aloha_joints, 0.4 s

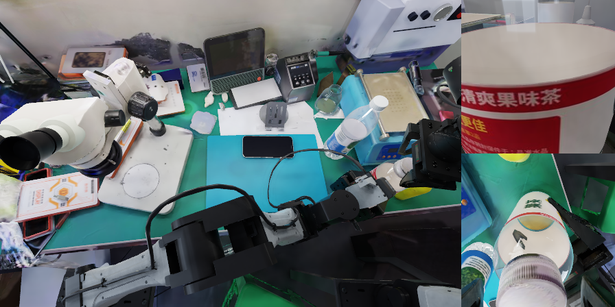R joints -1 87 80 -83 0 103, 253 -312 176, -1 0 -100, -97 24 1, 69. L joints -71 150 93 51 -8 -1, 248 -316 61, 46 -88 -10, -89 -46 1, 65. Camera 78 31 596, 42 2 -91, 4 -100 -1
[-1.231, 2.620, 1.625, 0.896, -0.133, -0.022, 0.66, -0.020, 1.514, 1.389, -1.456, -0.003, 1.796, 0.71]

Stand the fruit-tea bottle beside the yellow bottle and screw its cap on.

[-1.239, 2.620, 1.625, 0.882, -0.182, -0.014, 0.25, -0.034, 1.516, 1.408, -1.459, 0.002, 1.810, 0.72]
